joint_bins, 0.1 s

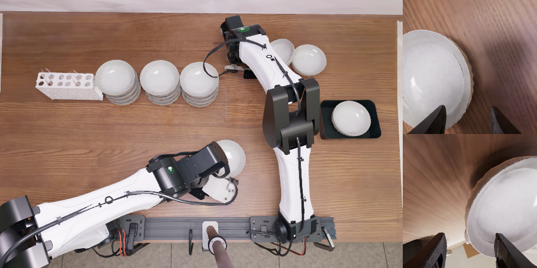R joints 16 140 118 -65 44 -62, 495 -222 69, 23 -65 -72, 93 -8 36, 39. L joints -60 83 47 -29 5 55, 143 -39 86, 12 -42 -90, -88 38 -29, 37. Camera 59 -4 785, 28 -1 -96, 1 -100 1

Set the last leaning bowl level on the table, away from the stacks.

127 128 126 131 128 126 100 128 128 128 128 128 128 100
